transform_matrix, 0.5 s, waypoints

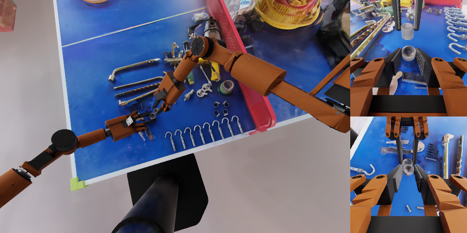R 390 -112 60, -14 56 -82, 97 25 0, 25. L 377 -70 19, 21 -79 -57, -97 -26 0, 31. Base. Camera 194 -172 651, 23 -1 -97, -28 -96 -5
right matrix: -0.208 0.968 -0.144 0.390 0.790 0.252 0.558 -0.112 0.576 0.002 -0.817 0.060; gripper: 0.025
left matrix: 0.146 -0.966 0.214 0.377 -0.553 -0.258 -0.792 -0.070 0.820 -0.003 -0.572 0.019; gripper: 0.031
base: 0.000 0.000 0.000

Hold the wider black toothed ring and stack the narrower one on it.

right matrix: -0.207 0.968 -0.141 0.383 0.791 0.250 0.558 -0.095 0.576 0.004 -0.818 0.058; gripper: 0.021
left matrix: 0.148 -0.966 0.212 0.377 -0.550 -0.258 -0.794 -0.071 0.822 0.001 -0.570 0.020; gripper: 0.027
